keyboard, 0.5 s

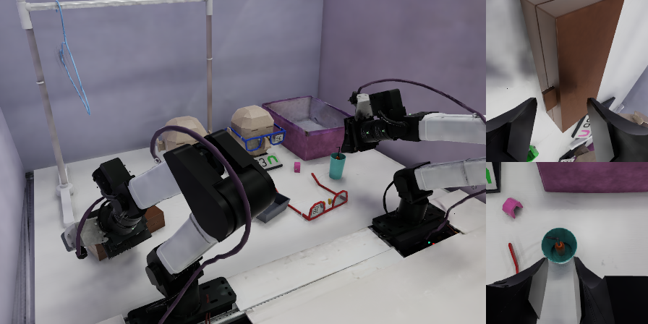R 320 486 966, -37 46 80, 91 0 42, 24. L -270 551 661, -46 77 44, -56 -64 54, 55. Camera 610, 0 49 87, 100 -1 0

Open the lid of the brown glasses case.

L> a4 f1 w4 x1
